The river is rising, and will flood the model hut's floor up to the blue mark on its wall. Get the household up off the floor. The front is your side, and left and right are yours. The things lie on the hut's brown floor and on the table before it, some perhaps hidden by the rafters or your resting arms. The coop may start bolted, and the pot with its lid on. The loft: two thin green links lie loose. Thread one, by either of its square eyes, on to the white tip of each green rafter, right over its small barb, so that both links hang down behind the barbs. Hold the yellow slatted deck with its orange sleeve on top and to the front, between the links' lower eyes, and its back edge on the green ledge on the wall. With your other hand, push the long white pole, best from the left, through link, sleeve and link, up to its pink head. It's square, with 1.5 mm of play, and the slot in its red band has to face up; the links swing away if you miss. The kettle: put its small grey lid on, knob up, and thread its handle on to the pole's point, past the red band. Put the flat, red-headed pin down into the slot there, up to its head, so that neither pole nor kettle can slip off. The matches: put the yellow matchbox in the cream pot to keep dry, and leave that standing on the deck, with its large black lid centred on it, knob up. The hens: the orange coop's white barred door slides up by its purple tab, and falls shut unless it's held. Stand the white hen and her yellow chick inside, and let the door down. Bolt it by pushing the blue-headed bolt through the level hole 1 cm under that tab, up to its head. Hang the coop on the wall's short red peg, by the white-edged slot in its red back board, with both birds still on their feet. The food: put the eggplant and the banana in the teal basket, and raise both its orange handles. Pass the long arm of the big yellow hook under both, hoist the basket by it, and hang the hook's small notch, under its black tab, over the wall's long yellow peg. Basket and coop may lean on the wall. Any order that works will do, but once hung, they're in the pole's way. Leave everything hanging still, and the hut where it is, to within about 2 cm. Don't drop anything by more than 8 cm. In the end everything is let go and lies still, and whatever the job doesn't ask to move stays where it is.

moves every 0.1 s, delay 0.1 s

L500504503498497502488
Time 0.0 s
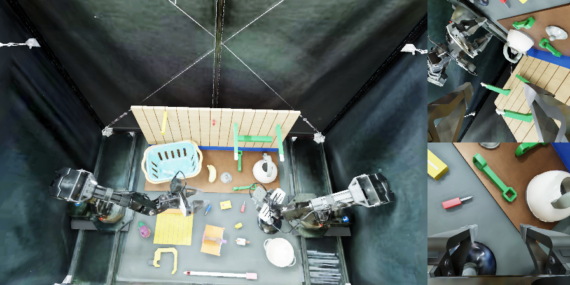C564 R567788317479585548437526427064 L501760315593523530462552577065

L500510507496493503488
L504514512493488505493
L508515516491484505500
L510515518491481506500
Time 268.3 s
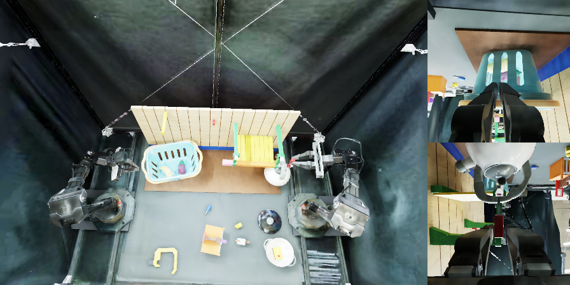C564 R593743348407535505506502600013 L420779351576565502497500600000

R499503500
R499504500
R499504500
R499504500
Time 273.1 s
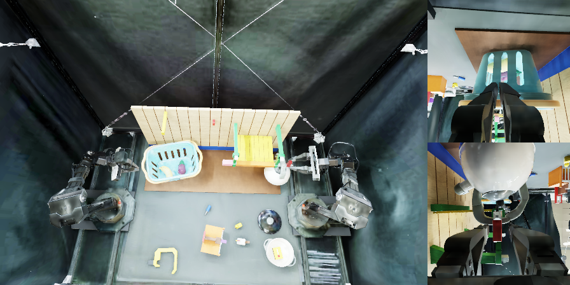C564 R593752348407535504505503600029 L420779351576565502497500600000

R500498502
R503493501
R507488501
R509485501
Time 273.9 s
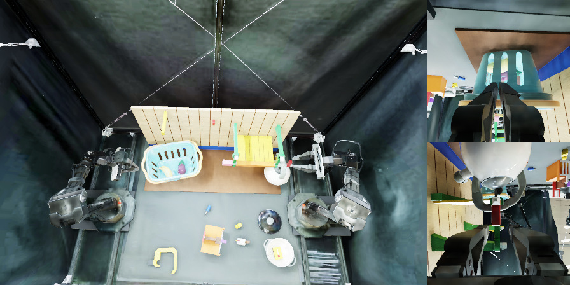C564 R596746348406534503504503600029 L420779351576565502497500600000

R506494502
R504497502
R503498502
R503498503
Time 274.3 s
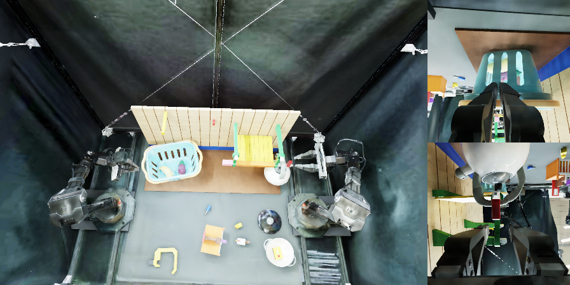C564 R597744348406533503504503600029 L420779351576565502497500600000

R503498503
R503499502
hold
hold
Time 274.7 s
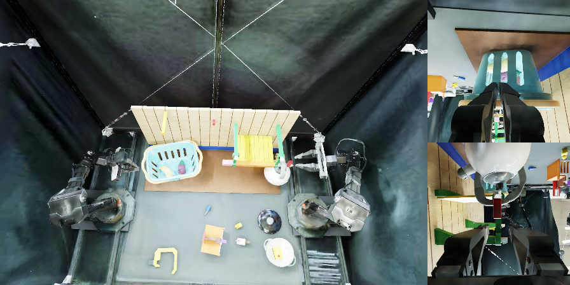C564 R597744348406534504505503600029 L420779351576565502497500600000

hold
R499499500501499500500
R498499498503497499500
R496500495507494498500
R494500492511491498500
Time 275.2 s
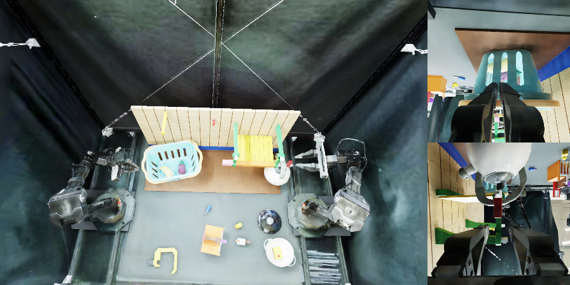C564 R598744348406535504504501600029 L420779351576565502497500600000

R492499489514488498500
R491498487517485497500
R490499485520482497500
R489499483522479497500
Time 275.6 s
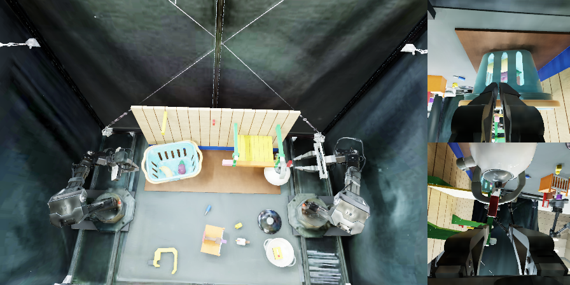C564 R595743345408538497490483598029 L420779351576565502497500600000

R489499482524477498500
R489499480526475498500
R490499479527474499500
R491499478529473500500
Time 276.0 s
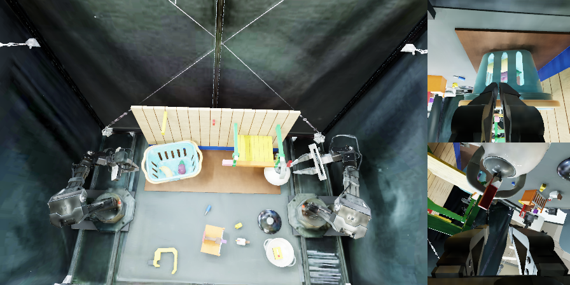C564 R592743338412544485464455582029 L420779351576565502497500600000

R492499478529471501500
R493500478529470502500
R495500478529469503500
R496500478528469504500
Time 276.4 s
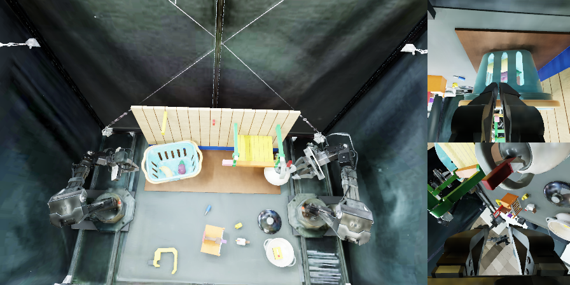C564 R590743331419551473442431544029 L420779351576565502497500600000

R497499479527469505500
R498499480526469506500
R499499481525470507500
R500500483523471507500
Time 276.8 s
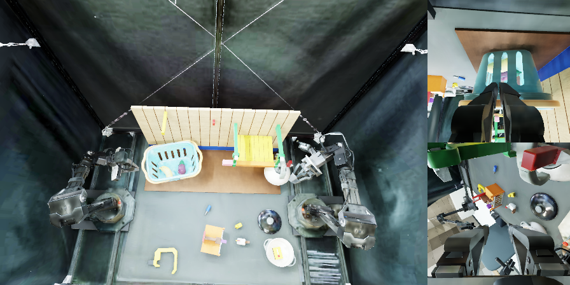C564 R589743324428558463439421496029 L420779351576565502497500600000

R501500484522472507500
R501500485520474507500
R501499487517476507500
R501499489515478506500
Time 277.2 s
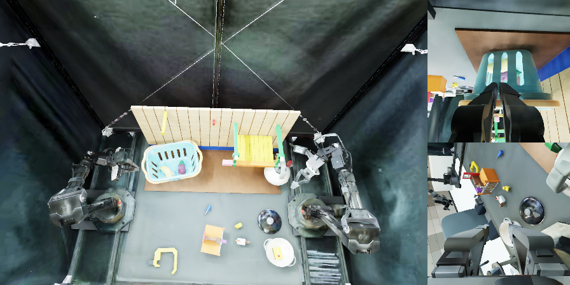C564 R590743319436564457453423457029 L420779351576565502497500600000

R501499491512481505500
R501499493510484505500
R501500495508488504500
R500500497505492503500
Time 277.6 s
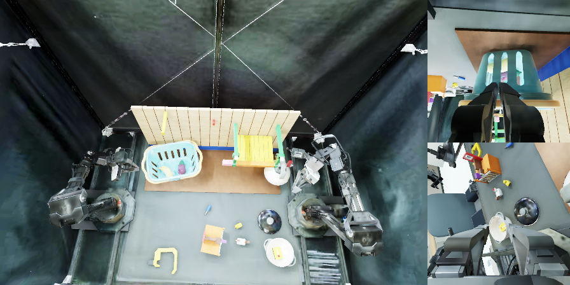C564 R590743316442567454468429437029 L420779351576565502497500600000

R499500498502495501500
R499500499501497501500
R499500500501497501500
hold
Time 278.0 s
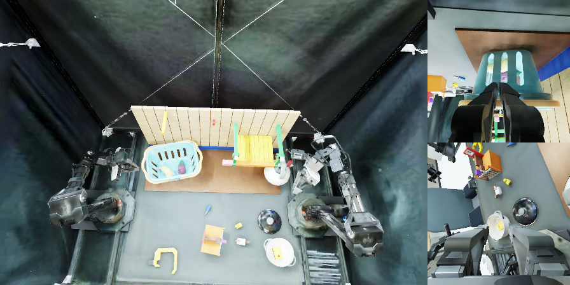C564 R590743315443568453471430434029 L420779351576565502497500600000

hold
hold
R499501499
R498502498501497500500
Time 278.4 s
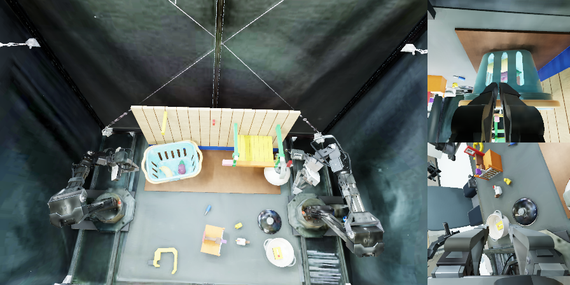C564 R590743315443568453473431433029 L420779351576565502497500600000

R496506496502494500500
R495509493504490500500
R494513489505488500500
R493516486505485500500
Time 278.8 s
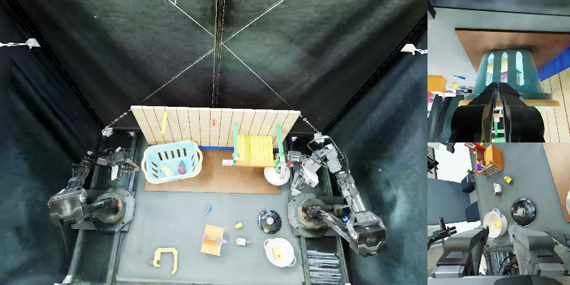C564 R589744315446569452478433429029 L420779351576565502497500600000

R493519483506482500500
R493522480507479501500
R494524478508477501500
R496526475509476501500
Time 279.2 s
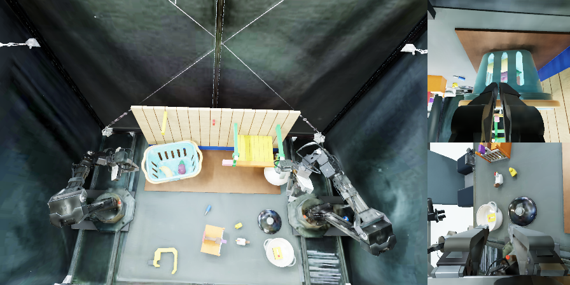C564 R586749310457573447495440420029 L420779351576565502497500600000

R497527473510473502500
R498527472511471504500
R501528471511470504500
R503528471511469505500
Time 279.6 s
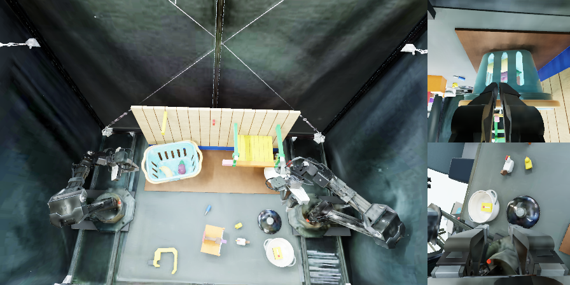C564 R583759300475580446530453417029 L420779351576565502497500600000

R505528471511468506500
R507528471510467507500
R508527471510467508500
R510527472509467509500
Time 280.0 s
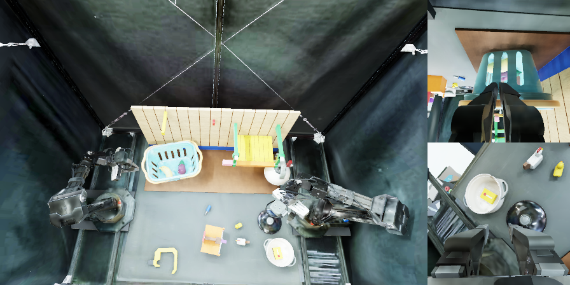C564 R583767290489586450566468432029 L420779351576565502497500600000

R512525474509467509500
R514524475508468509500
R515523477507469509500
R515521479506469510500
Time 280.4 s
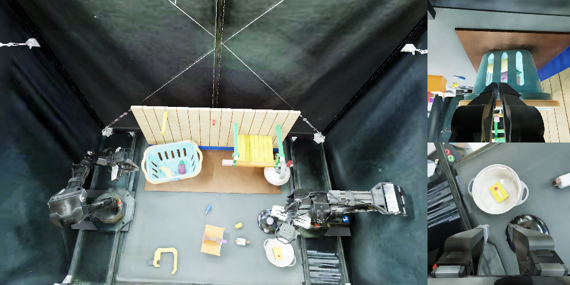C564 R586775280498590456592484463029 L420779351576565502497500600000

R515520481505471510500
R515518483504474509500
R515516485504476508500
R514514488503479507500
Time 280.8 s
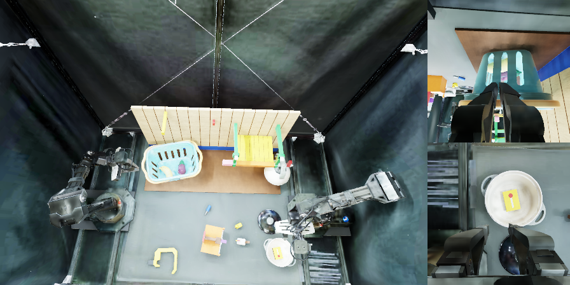C564 R589780272501592462600498498029 L420779351576565502497500600000

R514513490502482506500
R511511493502486505500
R509509496501490504500
R507507499501494502500
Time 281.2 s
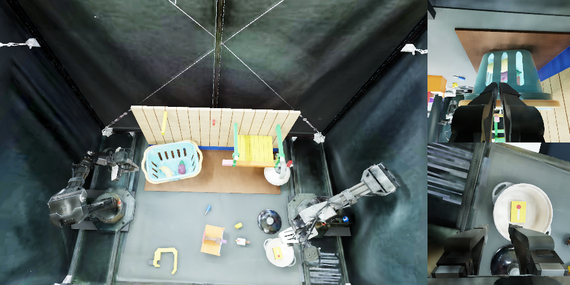C564 R593783268502593464598506521029 L420779351576565502497500600000

R505506501
R503505502
R503504503
R504505503
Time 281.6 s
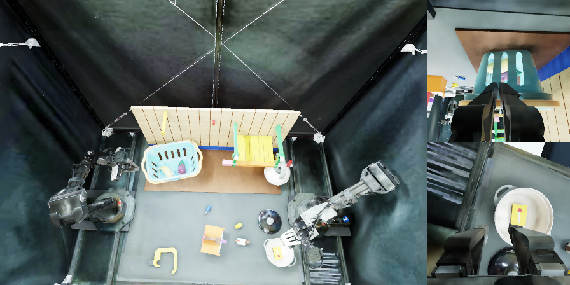C564 R593783267502593464596508525029 L420779351576565502497500600000

R503504503
R502503502
R501502501
hold
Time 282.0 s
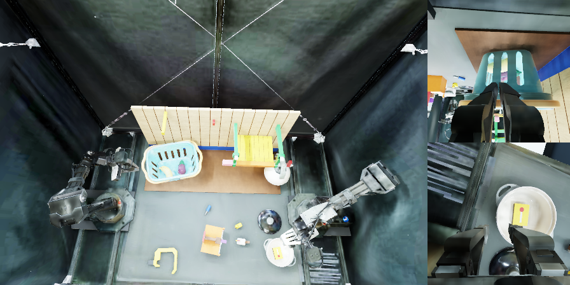C564 R594784267502593464596507525029 L420779351576565502497500600000

hold
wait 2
R500507497
R500521491
R501533487
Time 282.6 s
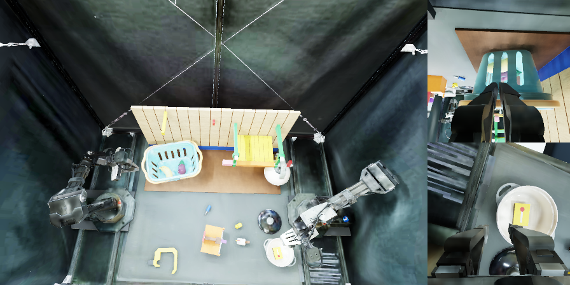C564 R594786267502594465597507525029 L420779351576565502497500600000

R502531489
R502518494
R501507498
hold
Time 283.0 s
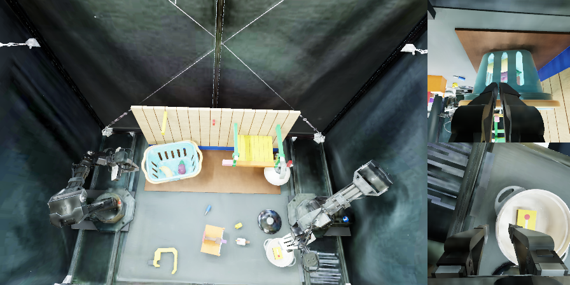C564 R594795264502594465597507524029 L420779351576565502497500600000

hold
hold
R501500500500499500471
R501500500500499500471
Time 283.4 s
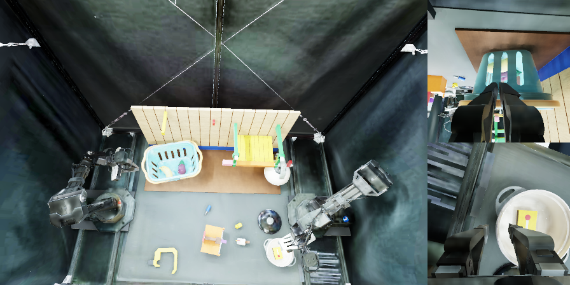C564 R594795264502593465597507524022 L420779351576565502497500600000

R500500500500500500484
hold
hold
hold
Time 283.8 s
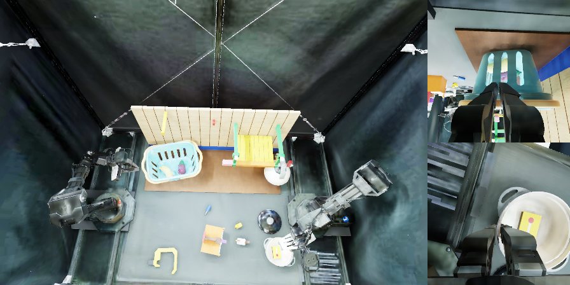C564 R594795264502594465597507525002 L420779351576565502497500600000

R500494500
R500488500
R499486500
R496482498
R495480497
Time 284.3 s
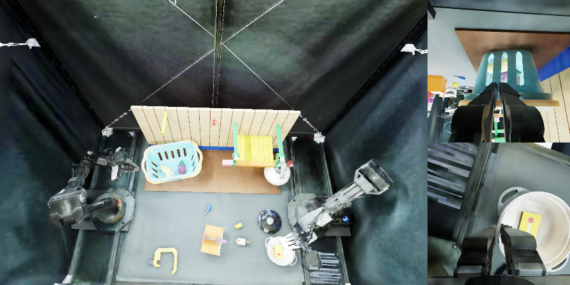C564 R596793264504594465597505525002 L420779351576565502497500600000

R495482497
R495488497
R494492497
R495494497
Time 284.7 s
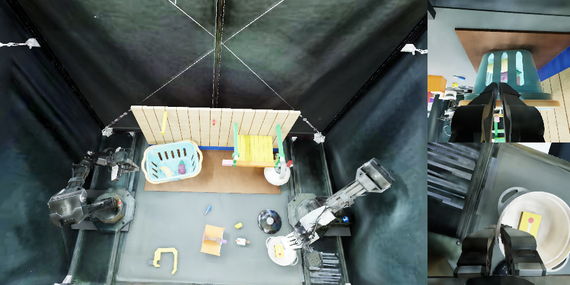C564 R596789264504594465597505525002 L420779351576565502497500600000

R494494497
R495494497
R495494497
R496496498
R497498499
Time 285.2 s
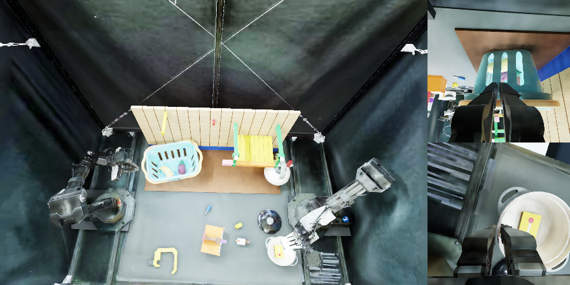C564 R595788264503594465597506525002 L420779351576565502497500600000

R498498499
hold
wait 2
R497498500500501500498
R492495501500506500498
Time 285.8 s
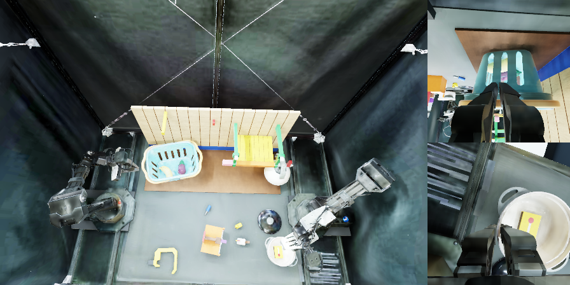C564 R594787264502593465597507525002 L420779351576565502497500600000

R483489504501512500498
R472482507502519499498
R464476512502525499498
R457470517502530499498
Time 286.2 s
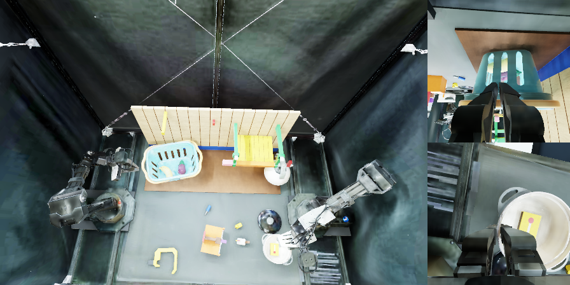C564 R590784264498594465599507513002 L420779351576565502497500600000

R453466524502535500498
R451462531503538500498
R451458538503541500498
R454456545502543500498
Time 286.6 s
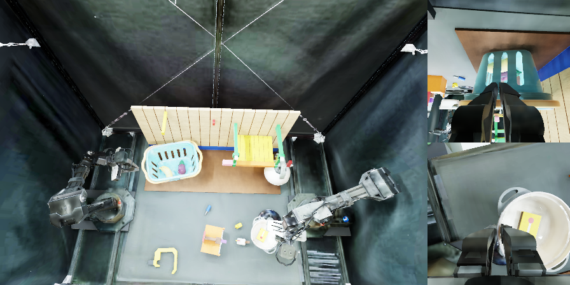C564 R575772272486595471595505471002 L420779351576565502497500600000

R459455552502544501499
R465454556502544502499
R471455558502544502499
R478457557502542503499
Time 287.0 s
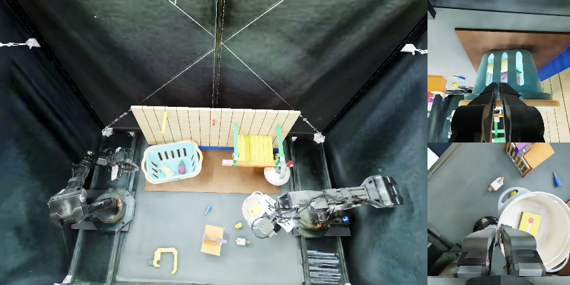C564 R559754291472595486560506420002 L420779351576565502497500600000

R485460554501538503499
R490464549501534503499
R494470542501529503499
R498477533502522503499
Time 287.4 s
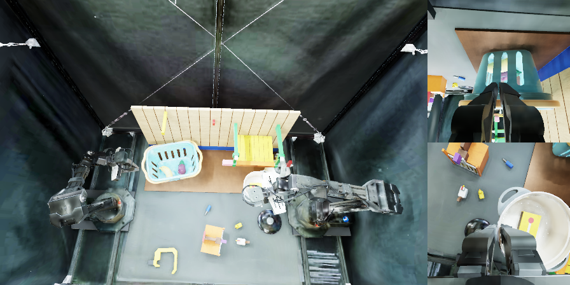C564 R555741309467594502517508402002 L420779351576565502497500600000

R499485522501513502499
R499492512501506501499
R499496506
R499498504
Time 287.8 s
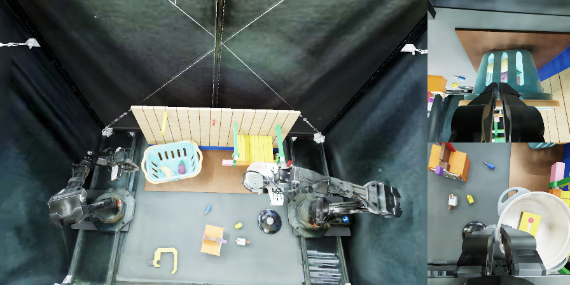C564 R555736315466594507501508400002 L420779351576565502497500600000

R499498503
R499499503
R499499503
R499499503
R499499502
hold
